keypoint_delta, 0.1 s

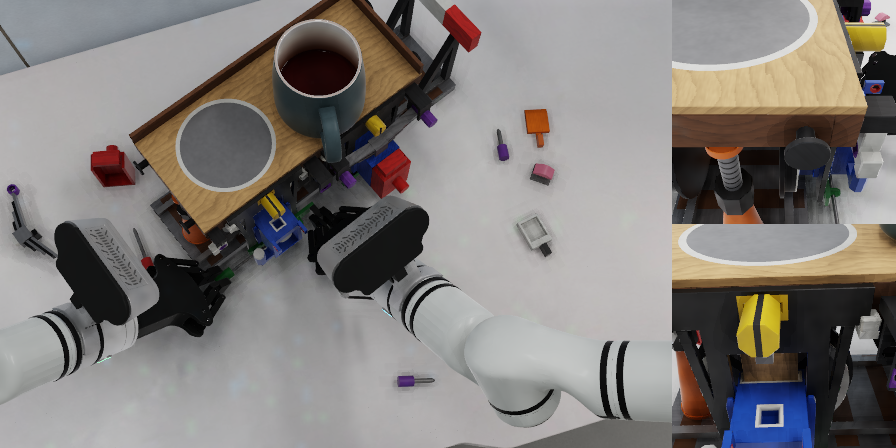R -15 900 284, -48 64 60, 78 0 63, 6. L -125 892 215, 55 71 44, 62 0 -78, 10. Camera 922, 0 96 30, 100 0 0

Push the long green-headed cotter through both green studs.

R500500500504500504495500496 L510500506493500508505500492
